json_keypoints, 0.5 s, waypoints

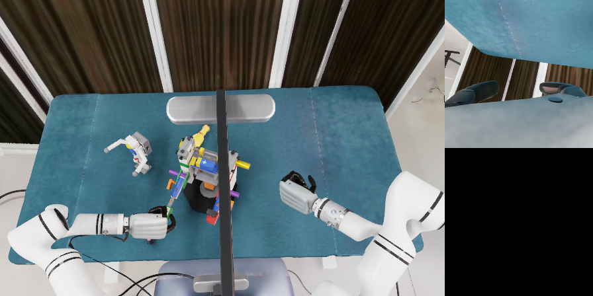R 393 -251 257, 72 -34 -60, 24 94 -24, 50, tips -12 92 128, -26 131 150, -24 69 86, -40 74 74, -55 78 62. L 342 161 159, 65 -34 -68, -45 -89 1, 27, tips -12 95 120, 3 121 150, 10 72 83, 28 75 80, 45 79 71. Camera -43 0 1238, 49 -2 -87, -6 -100 -1
{"right": {"points": [306.8, -210.4, 329.8, 384.9, -283.8, 265.7, 402.0, -218.2, 249.3], "thumb": [-11.6, 91.7, 128.3], "index": [-25.7, 131.1, 150.0], "middle": [-23.9, 68.8, 85.9], "ring": [-39.5, 74.4, 73.5], "little": [-55.4, 77.6, 62.1]}, "left": {"points": [264.1, 201.3, 241.1, 331.7, 139.8, 159.8, 352.9, 182.2, 159.1], "thumb": [-12.4, 95.0, 119.9], "index": [2.9, 121.1, 149.9], "middle": [10.2, 72.4, 83.3], "ring": [28.4, 75.3, 79.8], "little": [45.0, 79.3, 70.7]}}

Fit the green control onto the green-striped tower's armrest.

{"right": {"points": [306.7, -210.4, 329.8, 384.4, -286.2, 266.3, 402.6, -215.9, 248.7], "thumb": [-11.4, 92.3, 127.7], "index": [-25.7, 130.9, 150.0]}, "left": {"points": [275.3, 196.9, 241.3, 349.2, 147.5, 160.0, 358.1, 165.4, 159.7], "thumb": [-12.4, 94.8, 120.1], "index": [2.9, 120.9, 149.9]}}
